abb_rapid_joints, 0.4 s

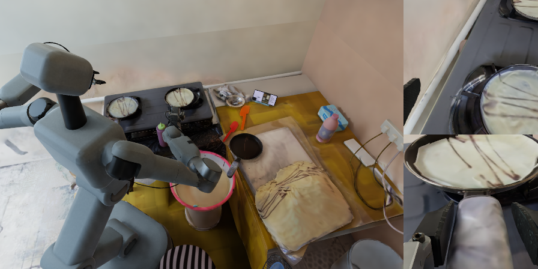R joints -17 51 -50 99 61 -3 30, 588 42 130, 80 49 -34, 52 -85 0, 52. L joints 126 -30 -101 -114 -61 35 34, 422 454 310, 77 -29 -58, -37 -93 -3, 100. Camera -249 -698 1196, 54 36 -76, 55 -83 -1
T_ROB_R: MoveAbsJ [-17.0,51.4,-50.3,99.5,61.2,-2.9,30.2], vmax, fine, tool0;
T_ROB_R: g_MoveTo 51.7;
T_ROB_L: MoveAbsJ [126.3,-29.9,-100.7,-114.2,-60.9,35.3,34.0], vmax, fine, tool0;
T_ROB_L: g_MoveTo 100.4;

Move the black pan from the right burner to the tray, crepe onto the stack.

T_ROB_R: MoveAbsJ [-17.4,51.7,-50.5,99.1,61.0,-2.7,30.4], vmax, fine, tool0;
T_ROB_R: g_MoveTo 20.5;
